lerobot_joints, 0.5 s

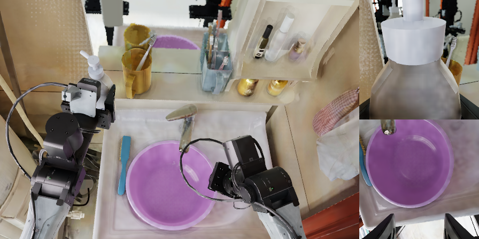R joints 20 79 99 -86 -1 40, 258 -151 289, 36 15 -92, -27 -93 -26, 46. L joints -13 78 82 -6 0 1, 435 153 442, 98 -21 -3, -21 -98 -3, 65. Camera -8 28 1058, 50 -9 -86, -3 -100 9
{"right_j1.pos": 20.4, "right_j2.pos": 79.2, "right_j3.pos": 98.6, "right_j4.pos": -86.3, "right_j5.pos": -1.1, "right_j6.pos": 39.5, "right_grip.pos": 47, "left_j1.pos": -12.6, "left_j2.pos": 77.8, "left_j3.pos": 81.8, "left_j4.pos": -6.2, "left_j5.pos": -0.4, "left_j6.pos": 1.4, "left_grip.pos": 66}

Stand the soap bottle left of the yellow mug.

{"right_j1.pos": 20.2, "right_j2.pos": 78.0, "right_j3.pos": 99.3, "right_j4.pos": -86.5, "right_j5.pos": -1.6, "right_j6.pos": 38.8, "right_grip.pos": 47, "left_j1.pos": -10.8, "left_j2.pos": 83.1, "left_j3.pos": 88.0, "left_j4.pos": -8.4, "left_j5.pos": -1.4, "left_j6.pos": 0.3, "left_grip.pos": 43}
